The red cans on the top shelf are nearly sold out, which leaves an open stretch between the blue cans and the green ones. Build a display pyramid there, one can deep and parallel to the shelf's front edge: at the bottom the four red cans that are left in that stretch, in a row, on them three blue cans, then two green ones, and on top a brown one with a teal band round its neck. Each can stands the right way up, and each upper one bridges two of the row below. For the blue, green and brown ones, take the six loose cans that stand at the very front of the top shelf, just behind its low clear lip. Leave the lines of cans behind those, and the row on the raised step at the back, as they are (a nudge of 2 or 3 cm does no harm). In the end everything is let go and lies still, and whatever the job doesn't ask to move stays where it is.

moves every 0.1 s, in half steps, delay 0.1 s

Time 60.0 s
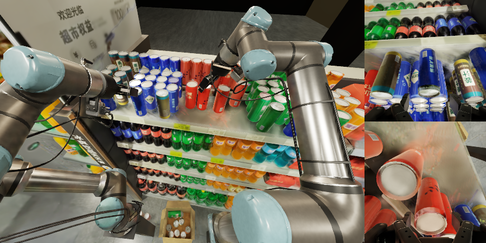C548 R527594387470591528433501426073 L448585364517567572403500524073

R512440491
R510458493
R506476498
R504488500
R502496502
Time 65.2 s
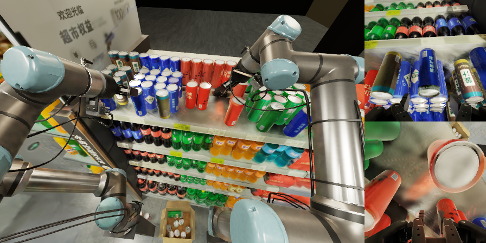C548 R548598383474591532423500437015 L448585364517567572403500524073

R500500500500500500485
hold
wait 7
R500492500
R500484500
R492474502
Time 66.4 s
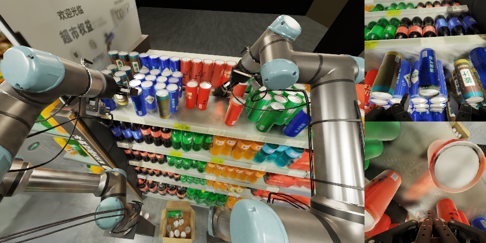C548 R548598383474591533423501437000 L448585364517567572403500524073

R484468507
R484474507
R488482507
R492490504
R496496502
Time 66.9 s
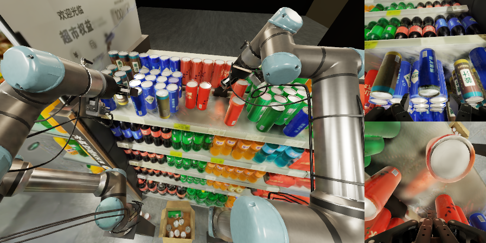C548 R546594384474591533423501437000 L448585364517567572403500524073

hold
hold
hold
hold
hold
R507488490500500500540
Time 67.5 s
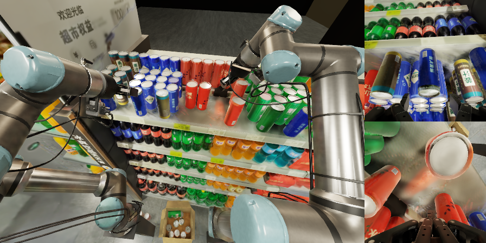C548 R546594384474591532423500437000 L448585364517567572403500524073

R513474479500498500540
R522460467500496500540
R528450454502494500540
R528454454502494500540
R528462454502496500540
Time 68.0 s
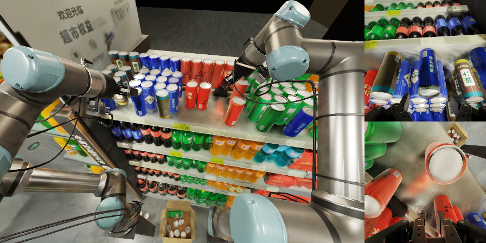C548 R549590380474591532424500435037 L448585364517567572403500524073

R524470459502496500536
R524476461500496500533
R522480461500496500527
R522482461500496500515
R522486461500494500500
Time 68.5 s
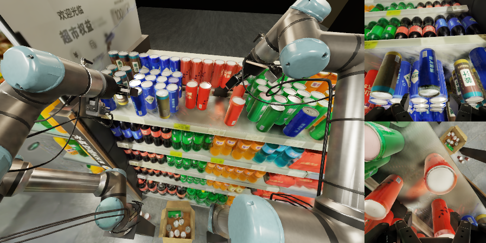C548 R552586374473591531425500434074 L448585364517567572403500524073

R522488461
R516492469
R516494471
R515496473502496500500
R515498475
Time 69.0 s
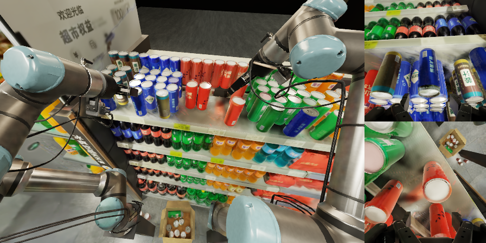C548 R555585369472591531426500432074 L448585364517567572403500524073

R515498475
R513498477
R513500477
R511500479500498500500
R511500481
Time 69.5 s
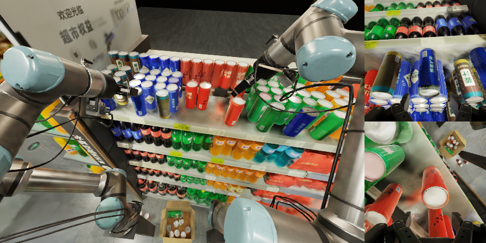C548 R557585366472591531427501431074 L448585364517567572403500524073

R509500483
R509500483
R507500486500498500500
R507502486
R507502488
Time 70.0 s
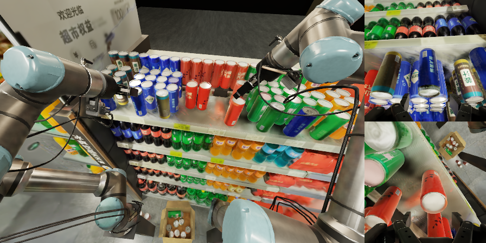C548 R559585363472591530428501431074 L448585364517567572403500524073

R505500490
R506500492
R504500492500498500500
R504500492
R504500492
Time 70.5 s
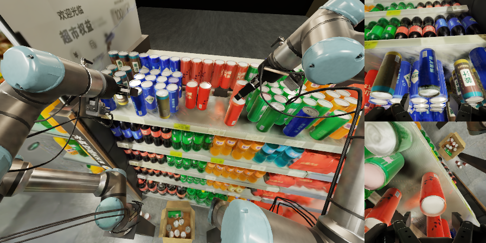C548 R559585362472591530428500430074 L448585364517567572403500524073

R504500492
R504500492
R504500492
R504500494
R504500494
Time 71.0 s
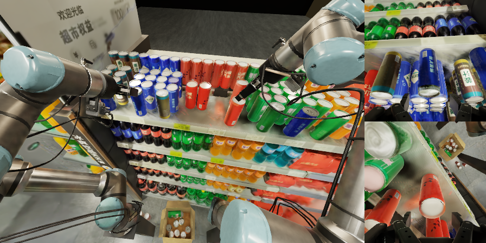C548 R560586361471591530429500430074 L448585364517567572403500524073

R504500494502498500500
R504502492
R504502492
R502500494
R502500496
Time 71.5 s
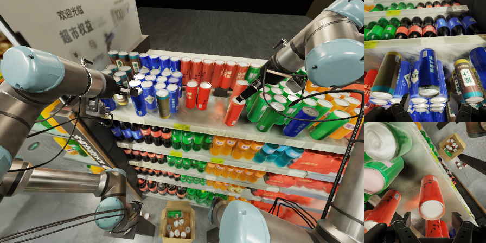C548 R561586360471591530429501429074 L448585364517567572403500524073

hold
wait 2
R498506500
R496512502
R494522502
R494530504
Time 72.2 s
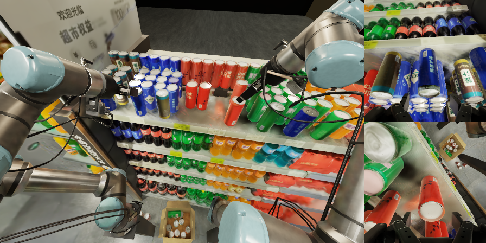C548 R561587360471591530429501429074 L448585364517567572403500524073

R492536504
R492538504
R494530504
R494530504
R494528504
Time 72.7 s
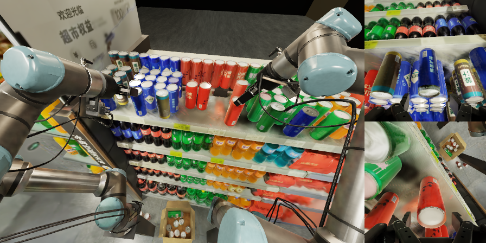C548 R560591360471591530429501429074 L448585364517567572403500524073

R494526504
R494526504
R494524502
R496520502
R496518502
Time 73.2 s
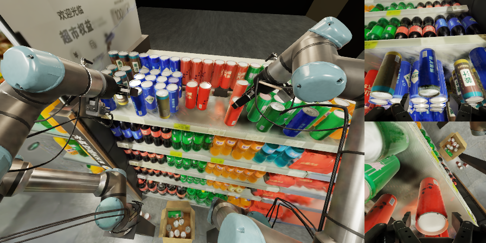C548 R559596361471591530429501429074 L448585364517567572403500524073

R496516502
R498514502
R498510502
R498508500500500500460
R498504500500500500460
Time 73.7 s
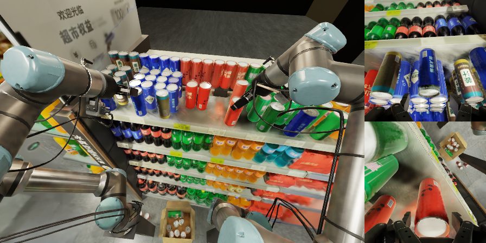C548 R559598361471591530429501429074 L448585364517567572403500524073

R498502500500500500460
hold
R500500500500500500460
R500500500500500500460
R500500500500500500460
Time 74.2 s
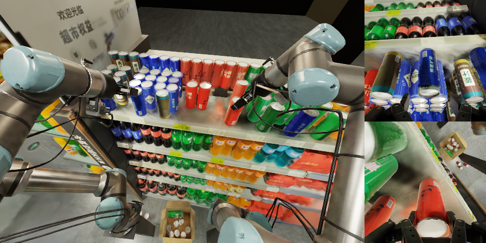C548 R559598361471591530429501429057 L448585364517567572403500524073

R500500500500500500460
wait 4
R500492500
R500484500
R496474506
R491466515
R491472515
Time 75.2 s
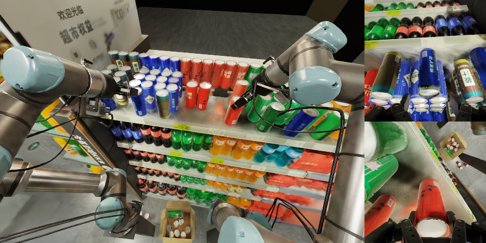C548 R558596361471591530429501429057 L448585364517567572403500524073

R493480512
R496488508
R498494504
hold
hold
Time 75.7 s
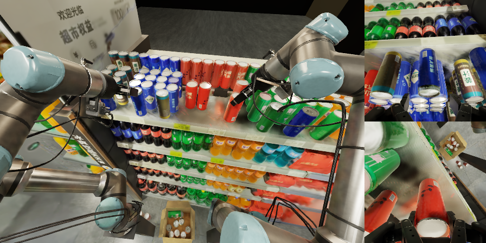C548 R557594363471591530429501429057 L448585364517567572403500524073

hold
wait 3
R496502506
R491502513
R485502523
R480502531500498500490
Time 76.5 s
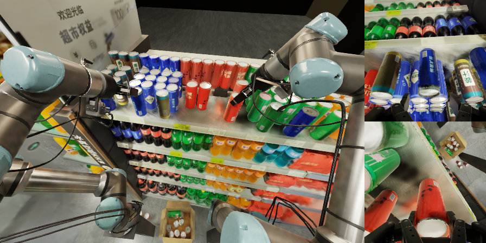C548 R557594363471591530429501429057 L448585364517567572403500524073

R476502535
R474502539
R474502539500496500490
R472502540
R472502540
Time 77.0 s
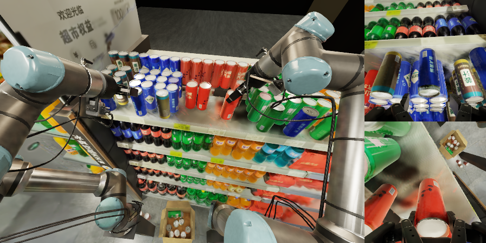C548 R553594369471591530430501428057 L448585364517567572403500524073

R472502540
R472502540500498500490
R472502542
R472502542500496500490
R472502542
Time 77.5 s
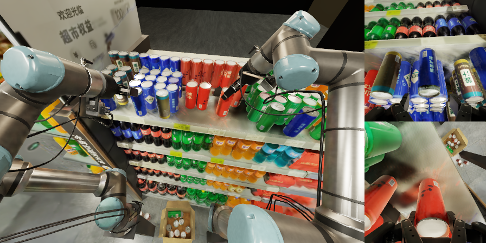C548 R550595374470591529431501428057 L448585364517567572403500524073

R472502542
R472504540
R472504540
R472506540500498500490
R476506537
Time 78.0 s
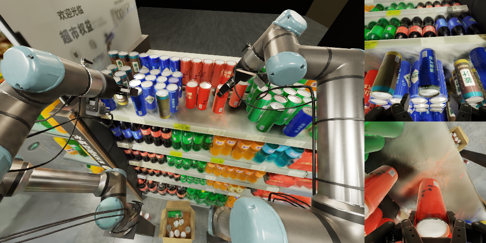C548 R545596380470591529432501427057 L448585364517567572403500524073

R478508533
R481508527
R485510521500498500490
R489510515
R493508510
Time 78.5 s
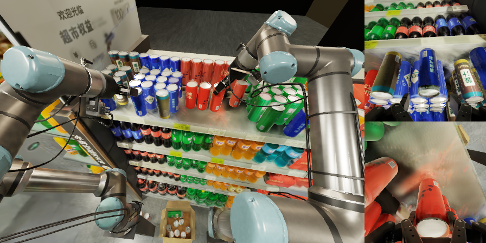C548 R543597384470591528433501426057 L448585364517567572403500524073

R496508506500498500516
R498506504500500500516
R498504504500500500516
R498502502500500500516
R500492500500500500516
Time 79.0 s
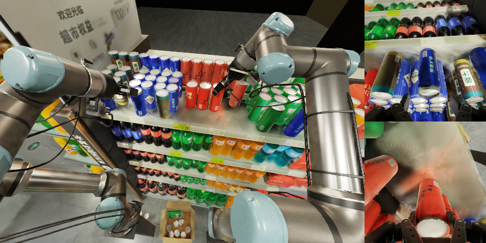C548 R542598385470591528433501426071 L448585364517567572403500524073

R502484498
R506464496
R510446491
R514430491
R515422489
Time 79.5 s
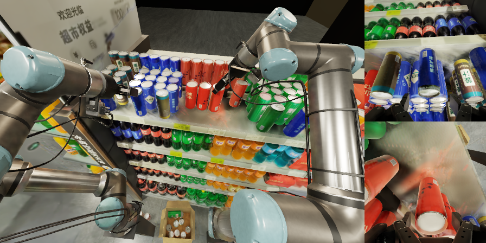C548 R543593384470591528433501426073 L448585364517567572403500524073

R512438491
R508458494
R504476496
R502488498
R502494500
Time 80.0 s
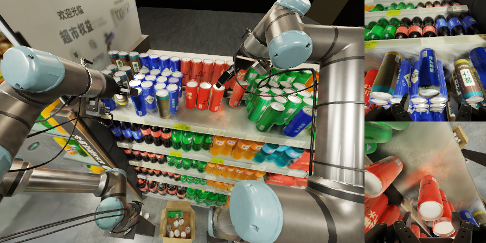C548 R544586383470591528433501426073 L448585364517567572403500524073

hold
hold
hold
hold
hold
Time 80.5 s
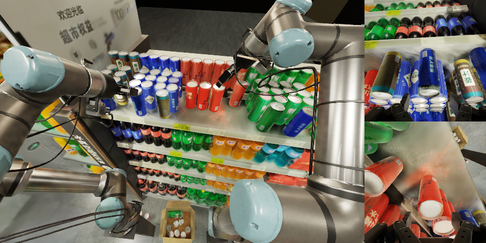C548 R544585383470591528433501426073 L448585364517567572403500524073

R535502516500506500500
R613502546500524500500
R692502568500540500500
R714502571500544500500
R675502553500536500500
R618502532500524500500
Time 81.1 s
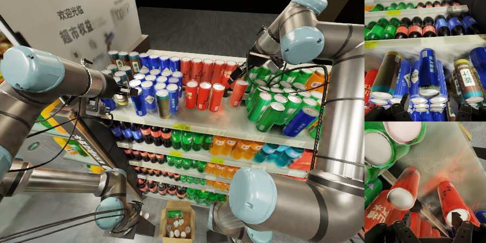C548 R565586391474591532423500437073 L448585364517567572403500524073

R567502516500512500500
R532500506
R514500503
R506500502
hold
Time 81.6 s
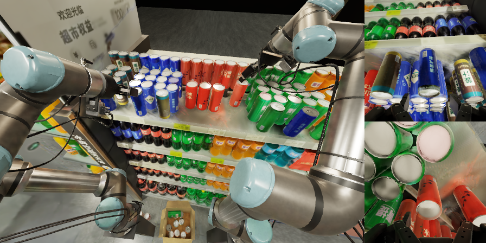C548 R574586393476591534419500441073 L448585364517567572403500524073

hold
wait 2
R496508500
R496514502
R494524504
R494530504
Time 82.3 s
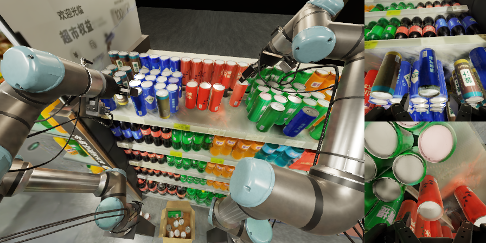C548 R574587393476591534419500441073 L448585364517567572403500524073

R494534504
R494538506
R494530504
R494528504
R496528502
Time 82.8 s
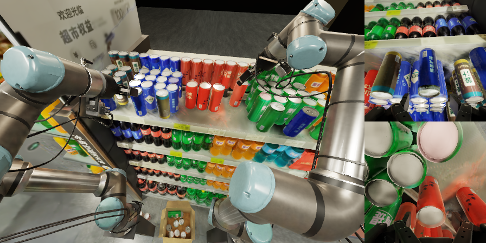C548 R573592394476591534419500441073 L448585364517567572403500524073

R496524502
R496524502
R496524502
R496520502
R496518500
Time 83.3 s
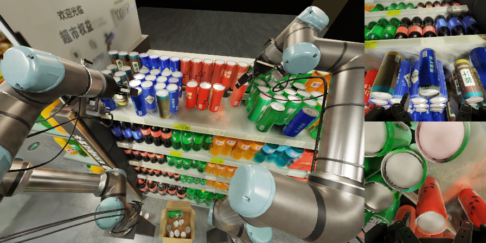C548 R573595395476591534419500441073 L448585364517567572403500524073

R498516500
R498512500
R498510500
R498506500500500500460
R498504498500500500460
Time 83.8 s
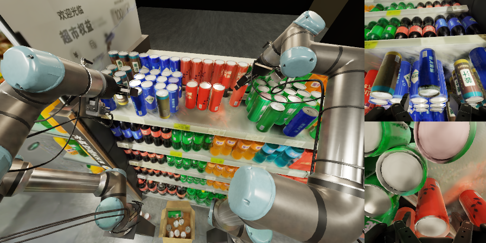C548 R572598395476591534419500441073 L448585364517567572403500524073

R498502498500500500460
hold
R498500498500500500460
R500500498500500500460
R500500500500500500460
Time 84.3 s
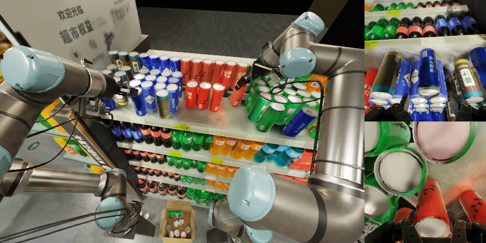C548 R572598395476591534419500441058 L448585364517567572403500524073

R500500500500500500460
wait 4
R500492500
R500484500
R494474494
R489466491
R490472493
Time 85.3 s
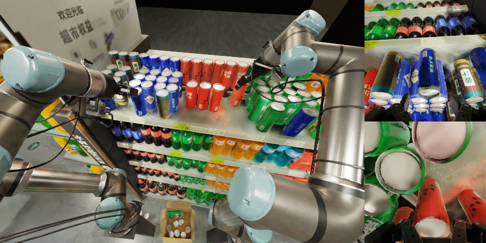C548 R572597395476591534419500441058 L448585364517567572403500524073

R492480494
R494488496
R498494498
hold
hold
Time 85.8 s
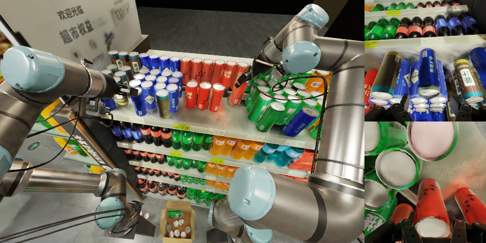C548 R571594394476591534419500441058 L448585364517567572403500524073

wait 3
R494502496500498500490
R487502491500496500490
R479504483500492500490
R473504477500488500490
R468502472502486500490
R466504470502484500490
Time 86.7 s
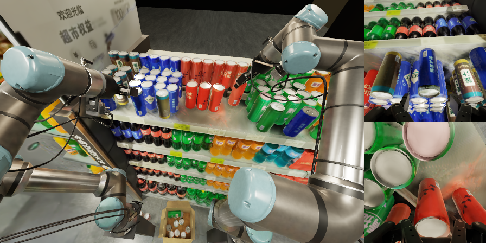C548 R569594392475591533421500438058 L448585364517567572403500524073

R464504470502484500490
R464504470500484500490
R464504470500484500490
R464504470500484500490
R464506470500486500490
